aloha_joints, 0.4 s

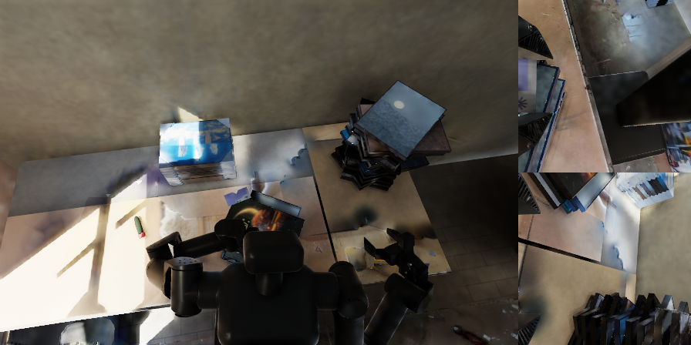R joints 34 -8 -60 -137 -4 41 75, 264 -450 306, 75 30 -59, 36 -93 -2, 103. L joints -29 37 -68 -126 -35 -24 -90, 127 -6 187, -27 -23 -93, 13 95 -28, 63. Camera -101 36 1538, 46 -1 -89, 1 -100 1
[-0.513, 0.648, -1.185, -2.202, -0.605, -0.426, -1.568, 0.61, 0.593, -0.137, -1.040, -2.392, -0.077, 0.709, 1.302, 1.00]

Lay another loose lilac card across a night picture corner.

[-0.830, 0.313, -1.554, -1.965, -0.617, -0.760, -1.606, 0.56, 0.593, -0.137, -1.040, -2.392, -0.077, 0.709, 1.302, 1.00]
